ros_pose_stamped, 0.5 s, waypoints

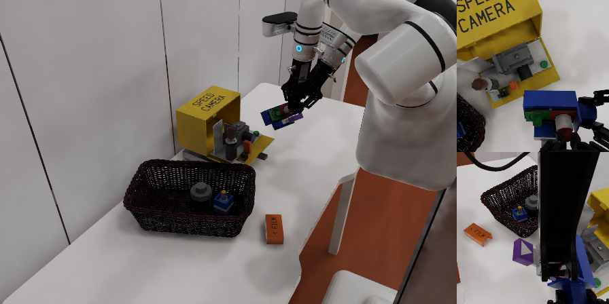R 291 -153 186, 34 55 -77, 90 -44 9, 28. L 278 -105 217, 8 -5 -100, -45 -90 1, 12. Camera -50 783 731, 42 -70 -58, -86 -51 0
right_pose: {position: {x: 0.2910, y: -0.1534, z: 0.1857}, orientation: {x: -0.789, y: -0.511, z: -0.310, w: 0.145}}
right_gripper: {position: 0.0280}
left_pose: {position: {x: 0.2783, y: -0.1046, z: 0.2168}, orientation: {x: 0.972, y: -0.228, z: 0.047, w: 0.015}}
left_gripper: {position: 0.0122}

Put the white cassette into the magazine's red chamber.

right_pose: {position: {x: 0.2911, y: -0.1530, z: 0.1861}, orientation: {x: -0.789, y: -0.510, z: -0.310, w: 0.145}}
right_gripper: {position: 0.0000}
left_pose: {position: {x: 0.2865, y: -0.1085, z: 0.2082}, orientation: {x: 0.972, y: -0.228, z: 0.049, w: 0.022}}
left_gripper: {position: 0.0000}
